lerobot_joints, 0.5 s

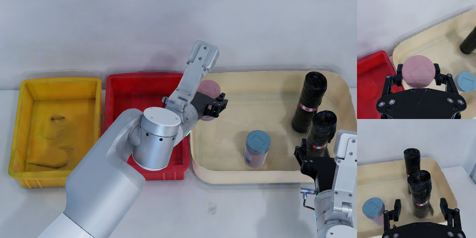R joints 18 34 -20 -105 51 33 -37, 595 -290 156, 93 -11 -34, -12 -99 0, 69. L joints -65 -4 47 -50 -48 45 16, 705 -69 176, 75 -35 -57, -42 -91 0, 50. Camera 96 -25 1039, 54 1 -84, 2 -100 0
{"right_j1.pos": 17.6, "right_j2.pos": 33.9, "right_j3.pos": -19.9, "right_j4.pos": -104.8, "right_j5.pos": 50.9, "right_j6.pos": 32.7, "right_j7.pos": -37.2, "right_grip.pos": 98, "left_j1.pos": -65.1, "left_j2.pos": -4.1, "left_j3.pos": 47.0, "left_j4.pos": -50.5, "left_j5.pos": -47.7, "left_j6.pos": 45.4, "left_j7.pos": 15.9, "left_grip.pos": 71}

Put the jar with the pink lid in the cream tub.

{"right_j1.pos": 17.5, "right_j2.pos": 33.9, "right_j3.pos": -19.9, "right_j4.pos": -104.9, "right_j5.pos": 50.9, "right_j6.pos": 32.7, "right_j7.pos": -37.2, "right_grip.pos": 99, "left_j1.pos": -65.2, "left_j2.pos": -4.5, "left_j3.pos": 56.2, "left_j4.pos": -45.0, "left_j5.pos": -51.3, "left_j6.pos": 37.8, "left_j7.pos": 11.4, "left_grip.pos": 9}
